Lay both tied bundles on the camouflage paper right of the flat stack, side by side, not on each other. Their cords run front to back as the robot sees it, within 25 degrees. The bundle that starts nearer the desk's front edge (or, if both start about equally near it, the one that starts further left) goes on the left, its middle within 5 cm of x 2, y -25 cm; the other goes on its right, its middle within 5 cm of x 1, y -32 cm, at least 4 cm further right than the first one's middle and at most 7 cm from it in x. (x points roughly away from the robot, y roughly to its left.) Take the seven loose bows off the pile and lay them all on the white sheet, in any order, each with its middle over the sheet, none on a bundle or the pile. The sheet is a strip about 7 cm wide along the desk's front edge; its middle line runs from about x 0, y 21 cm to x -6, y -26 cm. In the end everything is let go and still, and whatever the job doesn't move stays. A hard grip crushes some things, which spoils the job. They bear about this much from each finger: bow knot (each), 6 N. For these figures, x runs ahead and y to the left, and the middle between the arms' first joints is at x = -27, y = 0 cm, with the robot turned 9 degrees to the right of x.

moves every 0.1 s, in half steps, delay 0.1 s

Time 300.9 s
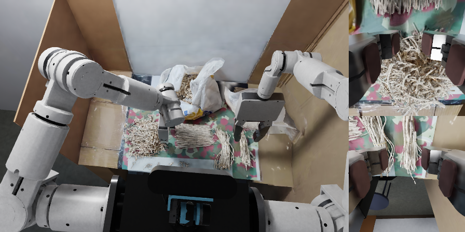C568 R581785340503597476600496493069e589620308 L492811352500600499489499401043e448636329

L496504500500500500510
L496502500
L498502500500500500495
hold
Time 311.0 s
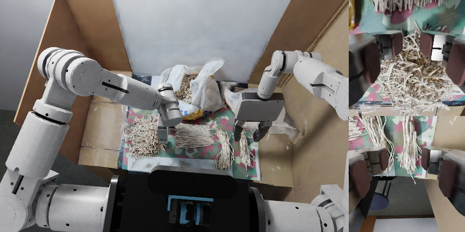C568 R581785340503597476600496493069e589620308 L491811353500600500489500401033e446637331

hold
hold
hold
L500496500
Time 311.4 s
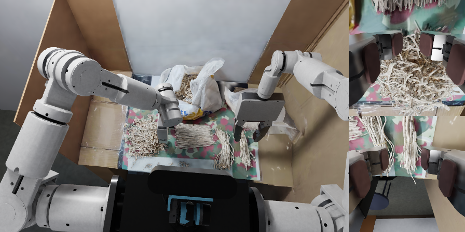C568 R581785340503597476600496493070e589620308 L491811353500600500489500401033e446637331

L500492500
L502478500
L504466500
L504460502
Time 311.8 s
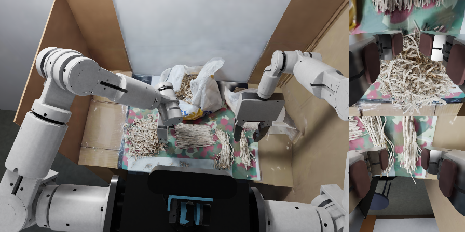C568 R581785340503597476600496493070e589620308 L491806353499600500489499401033e445635330

L504460502
L504472502
L502484502
L500494500
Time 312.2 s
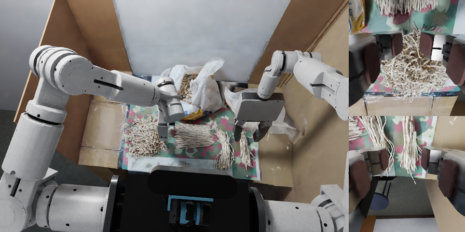C568 R581785340503597476600496493070e589620308 L492802353499600500489500401033e443632329

hold
hold
hold
hold
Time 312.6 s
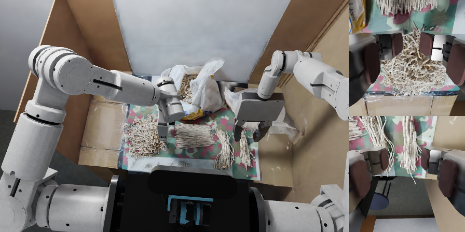C568 R581785340503597476600496493069e589620308 L492801353499600500489500401033e443632329

hold
hold
hold
hold
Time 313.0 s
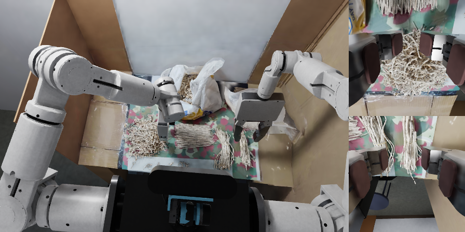C568 R581785340503597476600496493069e589620308 L492801353499600500489500401033e443632329

hold
hold
hold
hold
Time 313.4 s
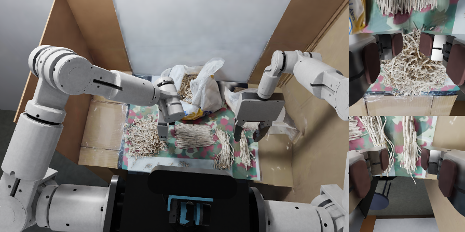C568 R581785340503597476600496493070e589620308 L492801353499600500489500401033e443632329

hold
hold
hold
hold
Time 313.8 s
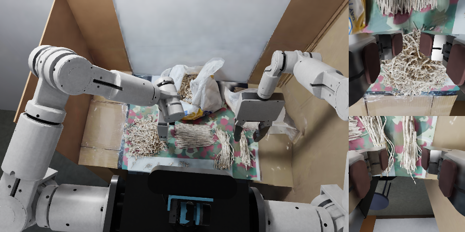C568 R581785340503597476600496493069e589620308 L492801353499600500489500401033e443632329

hold
hold
hold
hold
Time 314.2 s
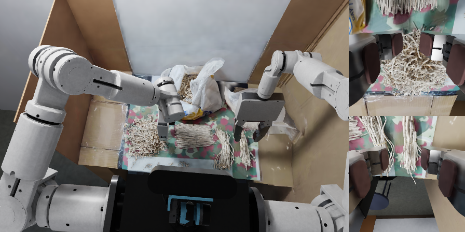C568 R581785340503597476600496493070e589620308 L492801353499600500489500401033e443632329

hold
hold
L507500493
L513500487498500498500
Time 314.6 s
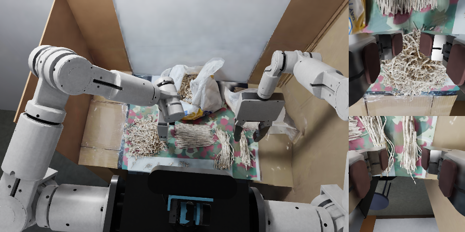C568 R581785340503597476600496493070e589620308 L492801352500600499489499401033e442632329

L533500467495500490500
L552500449491500485500
L557500439489500485500
L563500436488498483500
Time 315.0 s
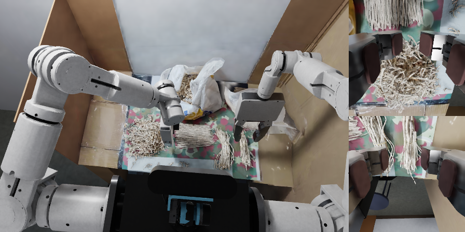C568 R581785340503597476600496493070e589620308 L502801343508599494488495401033e441632330

L563500434488498483500
L561500435488498483500
L562502432488500483500
L561502435487500485500
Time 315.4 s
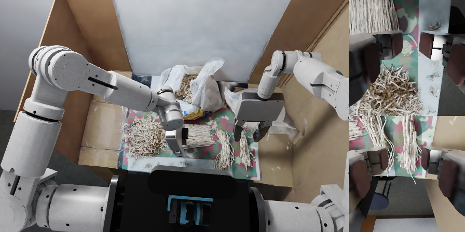C568 R581785340503597476600496493070e589620308 L517802328522596485488488402033e440635333

L559510437489500485500
L557520439489498485500
L535544459491500491500
L520564476496500494500
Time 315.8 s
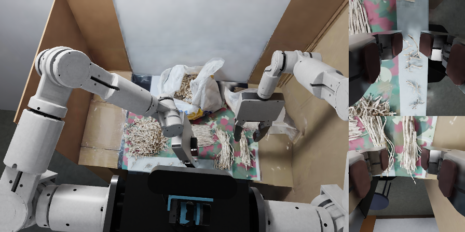C568 R581785340503597476600496493070e589620308 L527807318532592479487482403033e442640336

L505552488
L499532494
L500512500500500500512
L500502502500500500512
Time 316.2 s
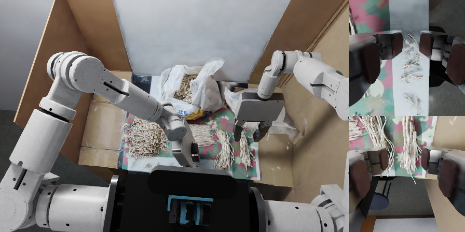C568 R581785340503597476600496493070e589620308 L528813316532592478487481403039e446644336

L498498502500500500511
L500496500500500500516
hold
L500500500500500500507
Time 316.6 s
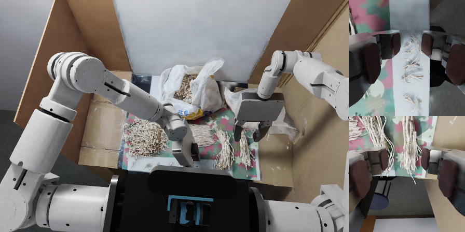C568 R581785340503597476600496493070e589620308 L527813316532592478487481403053e446644336

hold
hold
L500500500500500500505
hold
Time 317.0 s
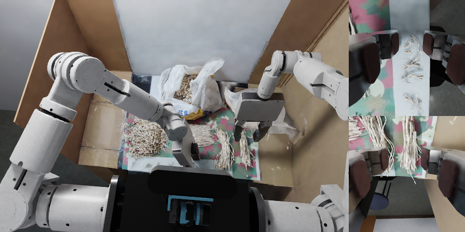C568 R581785340503597476600496493070e589620308 L527813316532592478487481403044e446644336

L500500500500500500506
hold
hold
L500500500500500500509
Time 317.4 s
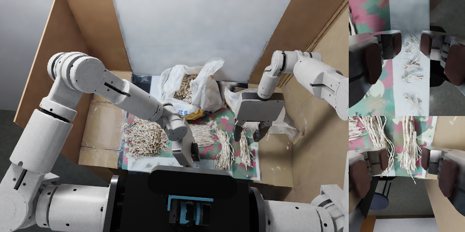C568 R581785340503597476600496493069e589620308 L527813316532592478487481403051e446644336

hold
hold
L500500500500500500508
hold
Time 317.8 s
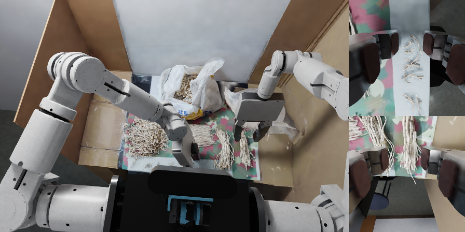C568 R581785340503597476600496493070e589620308 L527813316532592478487481403045e446644336

hold
hold
hold
L500500500500500500507
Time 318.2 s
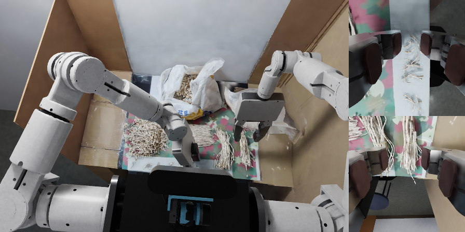C568 R581785340503597476600496493069e589620308 L527813316532592478487481403053e446644336

hold
hold
L500500500500500500509
hold
